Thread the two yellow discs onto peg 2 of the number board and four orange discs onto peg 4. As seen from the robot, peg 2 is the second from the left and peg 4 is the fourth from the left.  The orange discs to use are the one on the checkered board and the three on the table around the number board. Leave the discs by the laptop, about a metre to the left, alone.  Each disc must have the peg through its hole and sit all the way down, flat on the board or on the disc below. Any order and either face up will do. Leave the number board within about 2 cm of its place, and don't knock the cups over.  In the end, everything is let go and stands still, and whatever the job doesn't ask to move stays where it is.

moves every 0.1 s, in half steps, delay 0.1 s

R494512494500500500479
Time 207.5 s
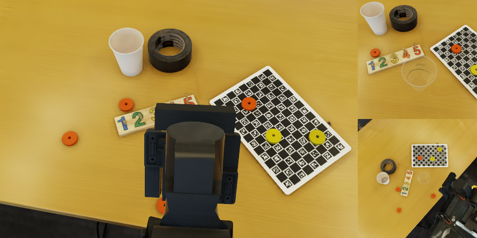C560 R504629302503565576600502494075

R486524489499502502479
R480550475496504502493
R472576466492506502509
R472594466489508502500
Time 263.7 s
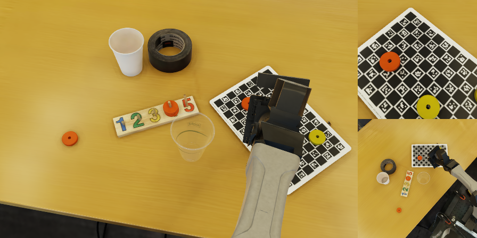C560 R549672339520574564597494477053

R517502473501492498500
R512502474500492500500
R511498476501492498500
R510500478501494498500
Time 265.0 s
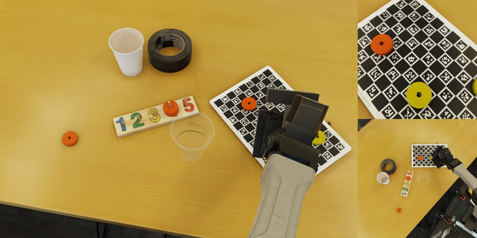C560 R553678335513576564598497483053

R503488488
R504484493
R502486497
R501494498
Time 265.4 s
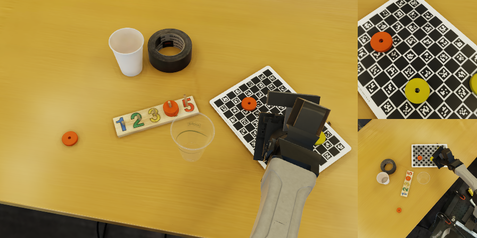C560 R553676333514575564599496483053

hold
R498506499
R500504500
hold
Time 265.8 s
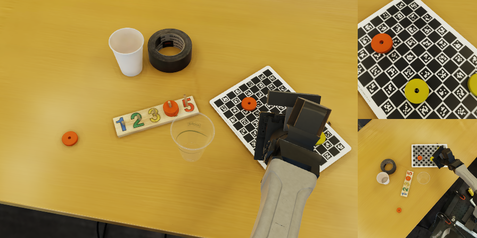C560 R553676333514575565599495483053

hold
R499500516501498498500
R501498532
R505498555507498497500
R509498575510500495500
R507522574507500497500
R499538568
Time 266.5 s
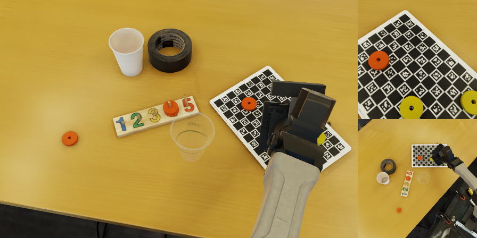C560 R556672340516570569598493483053

R496540550
R496540536
R497540527494504501500
R498542518494504501500
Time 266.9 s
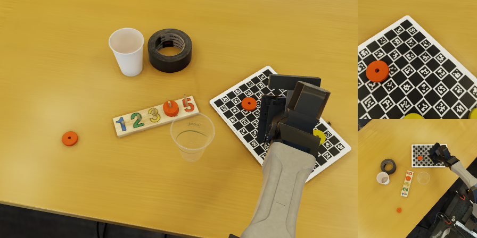C560 R556675345516570570599494484053

R498544511492502502500
R495544504491502503500
R496546500491502503500
R498550496488502504500
R495554492487502506500
R495558490487502506500
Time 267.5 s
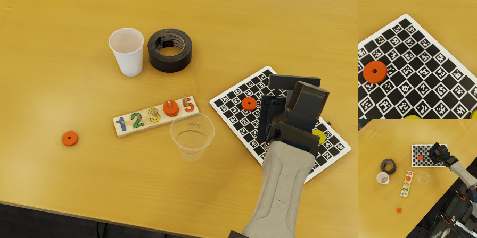C560 R556677346516571569599494484053

R493556493487500506500
R493556493487500506500
R494552494488500504500
R495550497490500505500
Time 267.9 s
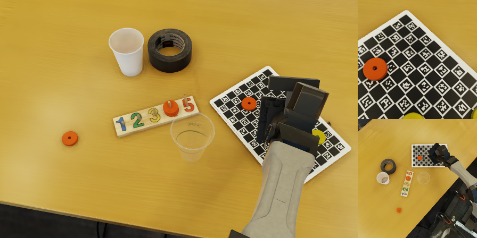C560 R556677345515572568599494484053

R495550497490502505500
R495544497491502503500
R495524497494500501500
R498506499
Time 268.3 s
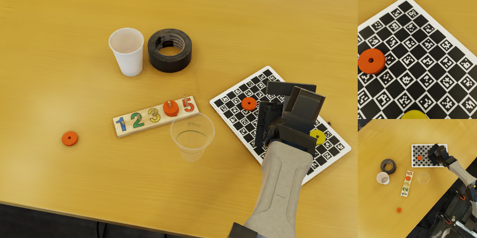C560 R556683344514575565599495484053

hold
hold
R500498500500502500460
R500498500500502500460
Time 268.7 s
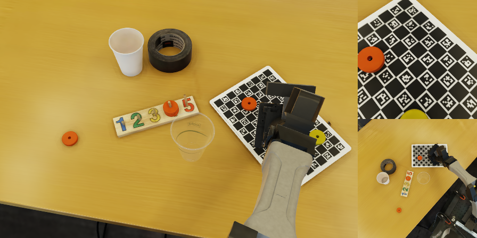C560 R556684344514575565599495484047

R500498500500500500461
R500498500500500500469
R500498500500500500469
R500498500500500500469
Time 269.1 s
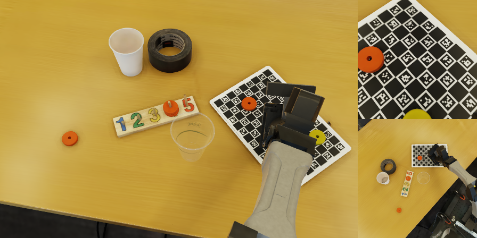C560 R556684344514575565599495484033

R502472501506500499490
R501448503509500497490
R484416518516498494490
R465384532521496490490
R447370549524494489490
R435364565526492488490
R431370570528494490490
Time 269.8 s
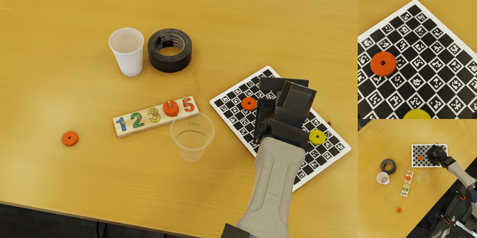C560 R551679347514574566599494486033

R454392549523496491490
R457406541519498493490
R450414541518498495490
R442416550518498495490
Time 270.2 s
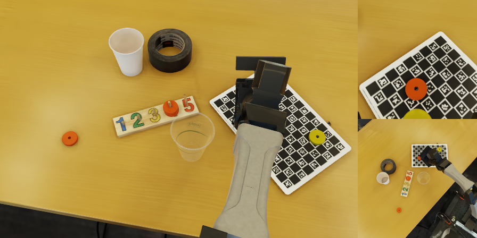C560 R541670354513570570599492490033

R447430542517498496490
R439446539513496499490
R436464533508496498490
R430460538510496499490
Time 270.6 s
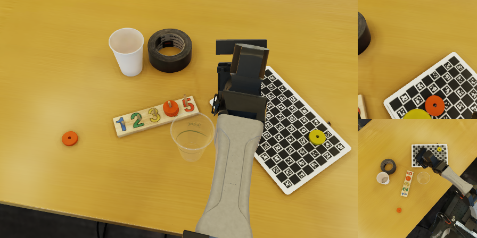C560 R531663360512566574599491492033

R443468533510498499490
R436474526507496500490
R432478521506498499490
R424474522507496500490
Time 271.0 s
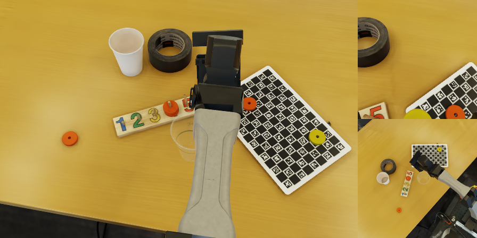C560 R520660363510565575599491495033

R437474521507498500490
R434478515507496500490
R431482508507498500490
R421484504506498502490
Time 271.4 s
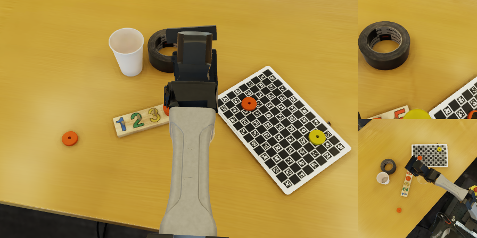C560 R509659364508565576600490498033

R434486503504498500490
R432486495504496500490
R432488487504496500490
R426490481
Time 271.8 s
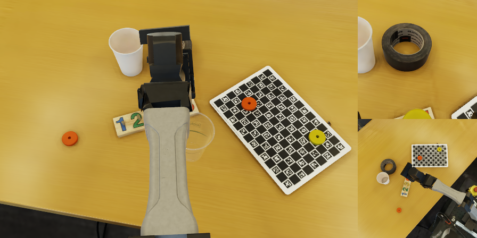C560 R497660364506565576600490501033

R439474484506498502490
R434460484511496502490
R432456480512496503490
R428462475511496502490
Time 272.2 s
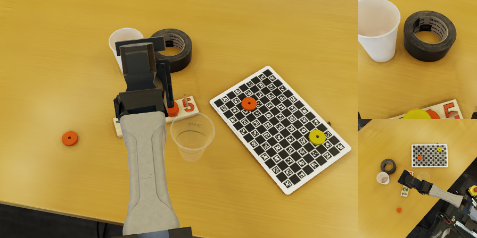C560 R486666361504567574599490504033

R441460481512498503490
R454472487511498502490
R472482492506500502490
R480488494
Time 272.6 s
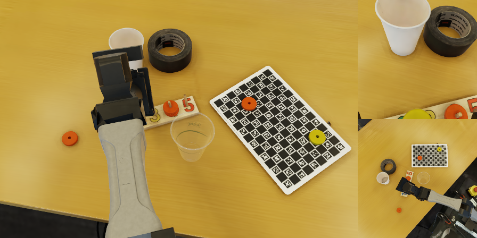C560 R476668358502568573599489507033

R482488498504500500490
R485498497
R486498500502498501490
R491504499
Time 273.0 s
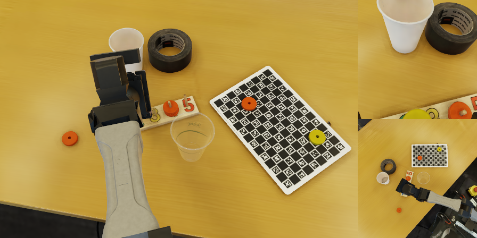C560 R475670358503568573599489506033

R494506501500500500490
R493512500
R493514503497500501490
R494516498
R493516496496500500490
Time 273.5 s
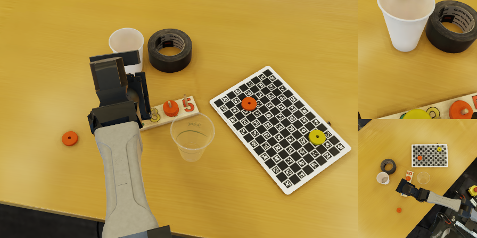C560 R474671357503569573599489506033

R493510496
R494508498
R493506500
R493506500
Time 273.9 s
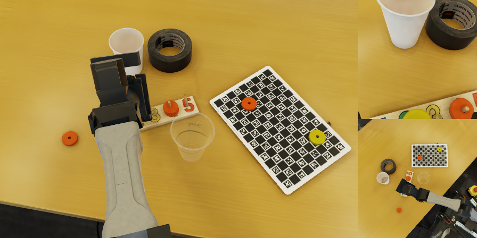C560 R475672357504570572599489506033

R493506500
R493506500
R493506500
R493504500
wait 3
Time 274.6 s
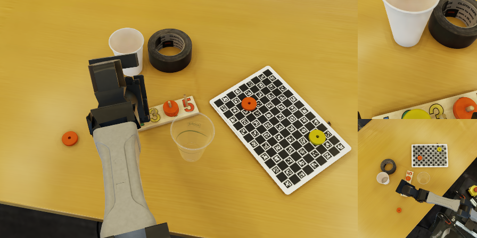C560 R474673357503570571599489507033

R502496501
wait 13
R502504501498498499490
R502510501
R500512500
R499518502497496498490
R500524500495496497490
R500526500495496497490
R500524500495496497490
R500516500497496498490
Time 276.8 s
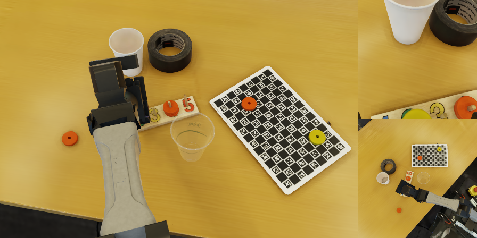C560 R474675357504571570599488507033

R500514500
R497512501
R497512501
R497512501
R500510500
R497506501
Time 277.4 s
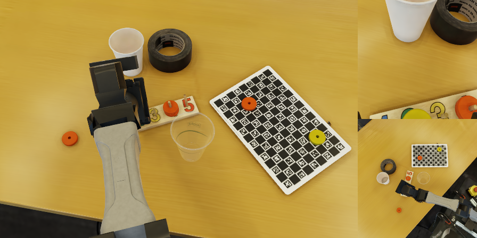C560 R474676356504572570599487508033

hold
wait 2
R500506500498500499490
R500512500
R500516500
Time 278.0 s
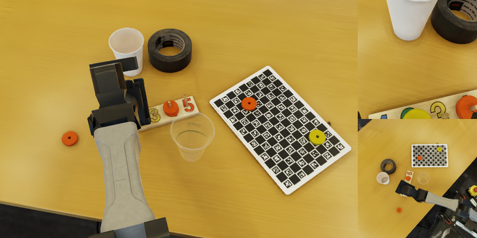C560 R474677356504572569599487508033

R500518500496500500490
R501520498
R500522496
R499516497496500500490
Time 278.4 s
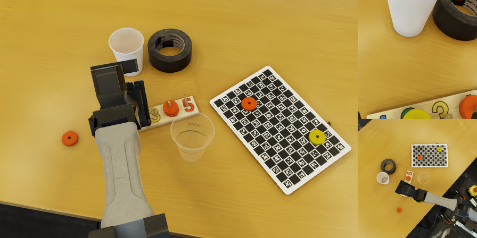C560 R474680357504573568599486509033

R499512497
R499512497
R501506498
hold
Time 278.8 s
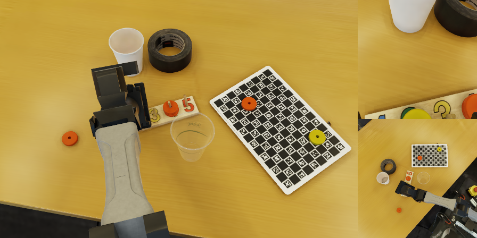C560 R474682356504574567599486509033

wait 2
R499502497498500499514
R499502497498500499514
R501502498498500499514
hold
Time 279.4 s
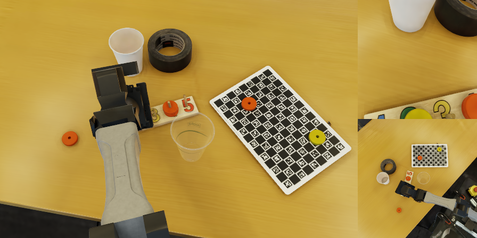C560 R474682356504574567599486509046

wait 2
R498472503506500502500
R495448504511500502500
R479420499517502506500
R466392495522504510500
R440396483521506511500
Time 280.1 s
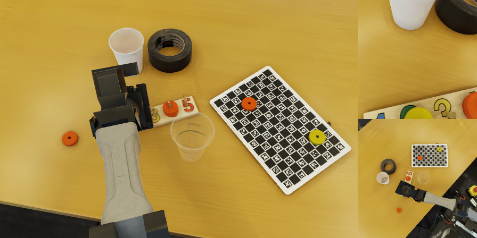C560 R473682356504575566599486509046

R420408473519508515500
R415430467515512514500
R419458460510514514500
R428474456506516513500
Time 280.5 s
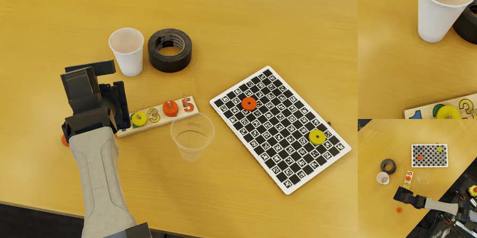C560 R460675353501571570599490509046

R434482455504518512500
R461476468505516510500
R461480465505516510508
R455488459503516509508
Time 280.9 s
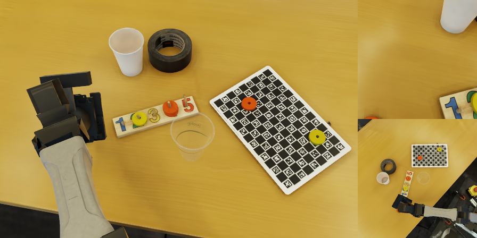C560 R448676347500572570600495505048

R450490456503516509500
R459484464505514508500
R465488466505512508500
R476490468504514505500
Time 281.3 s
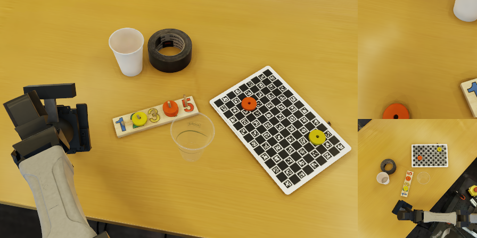C560 R439678342501572569600497502053

R479492470504514505500
R480488473504512505500
R483490475504510505500
R488490478502508504500
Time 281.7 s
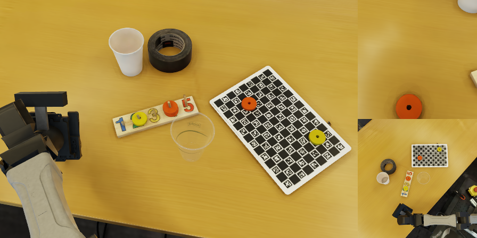C560 R434679338502572570600499498053

R493490481502508504500
R493490481502508504500
R491490480503508502500
R490492479503506502500
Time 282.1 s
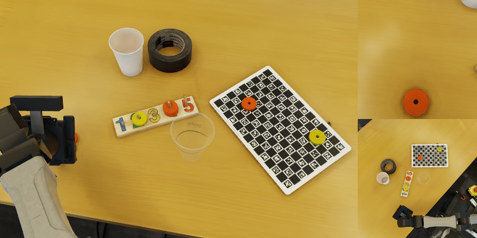C560 R432680337502572570600500497053

R491494480503506502500
R498492485502506501500
R504488491503506502500
R504486493503506502500
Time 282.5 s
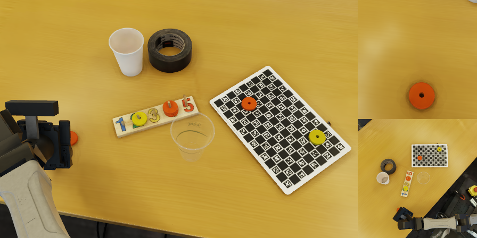C560 R430681335503572569600500496053

R504486493503504502500
R504486493
R503484495
R499478497505502503500
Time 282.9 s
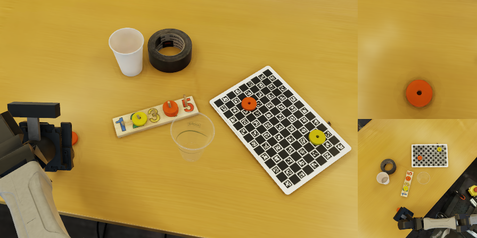C560 R431682334504573569600499495053

R497474501505502503500
R497476501505500503500
R499486502
R499496502
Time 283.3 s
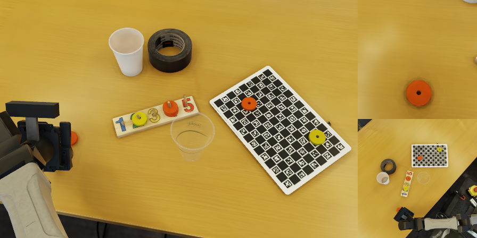C560 R431679334504571570600501494053

R501504498
R501506498
R501506498
R501506498
R503506499
R500506500
R500504500
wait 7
R502500523502500501500
R505498544505500503500
R503498569508500505500
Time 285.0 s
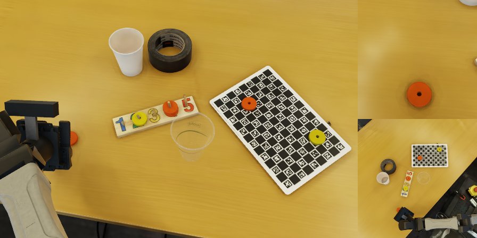C560 R431678334503570571600501494053

R508508581507500507500
R513518572
R513534551
R505540537
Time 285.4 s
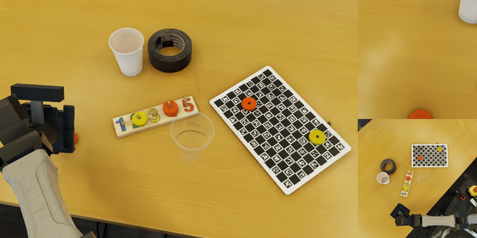C560 R432677345502567574600505493053

R501538524
R499534513497498498500
R501530506495500497500
R502530504495500497500
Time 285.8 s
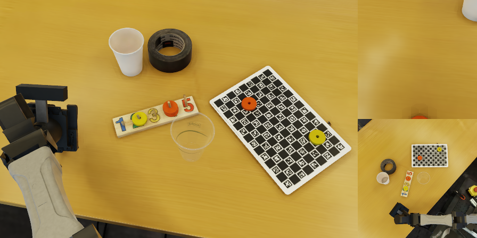C560 R432681346501568573600504494053

R503532499495500497500
R500534496493500496500
R500540493492500495500
R504542491492502495500
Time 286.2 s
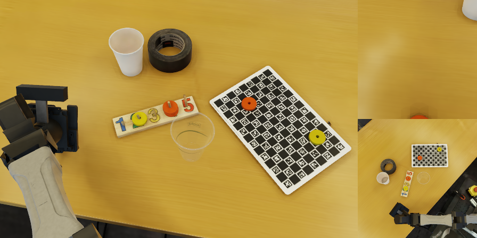C560 R432681346502568573600504494053

R505540496493502496500
R505538496493502496500
R505538496493502496500
R505538496493502496500
R505538496493502496500
R505538496493502496500
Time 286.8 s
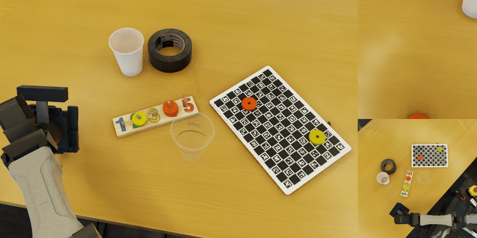C560 R432682346502569572600503494053

R505532496493502496500
R504520498
R502504501
R498498503
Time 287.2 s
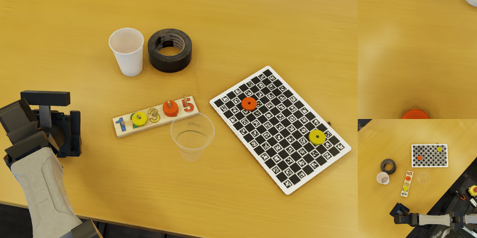C560 R433687345504572570600501494053

R498498503
R499498502502500501460
R499498502502500501460
R499498502502500501462
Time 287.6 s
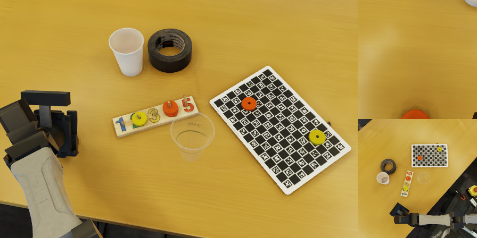C560 R433687345504571570600501494036

R499498502502500501469
R499498502502500501469
R500500500500500500469
R500478500503500502490
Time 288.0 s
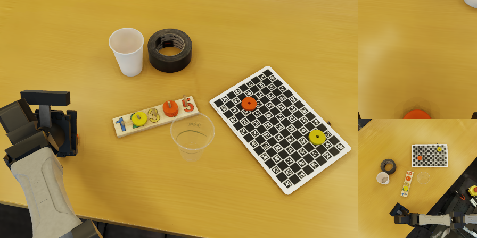C560 R432686345504571570600501494033

R499456502507500504490
R516428512513504506490
R533400523517510506490
R552392533520516506490
R573384545523524505490
R583382553524526503490
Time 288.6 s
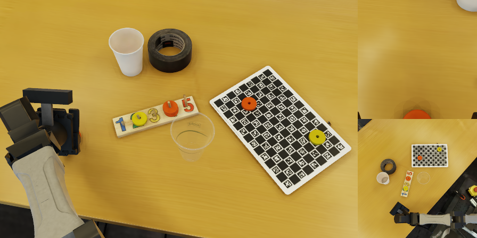C560 R436685346507570571600500490033

R586388551522528502490
R584394547522528500490
R580402542522526500490
R586410541520528499490
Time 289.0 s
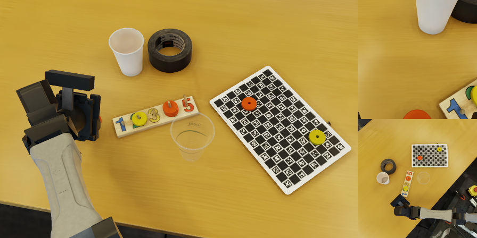C560 R449678353518566573597499477033

R592422535518528497490
R592426535517528496490
R592432531515528495490
R591432532517528496490
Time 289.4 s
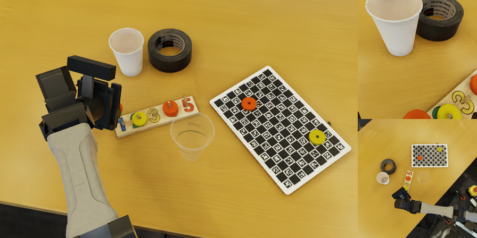C560 R462672358530562573593497464033

R588442530514528497490
R592452523510528495490
R594458524512528493490
R589466521510526495490
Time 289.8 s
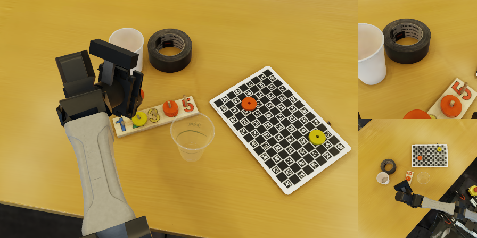C560 R475665363542557571587497451033

R584474518507526493490
R577480514506524494490
R563484512506520494490
R542498508502512497490
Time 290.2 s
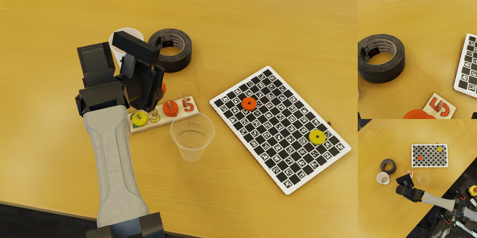C560 R487663365552553567581496441033

R525506506499508497490
R513512506
R508506505498502499490
R509500501
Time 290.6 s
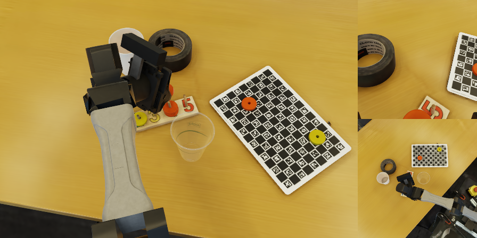C560 R490667366555553564578493438033

R510498499498502499490
R509502497
R510506495497502498490
R512512493
R512512493
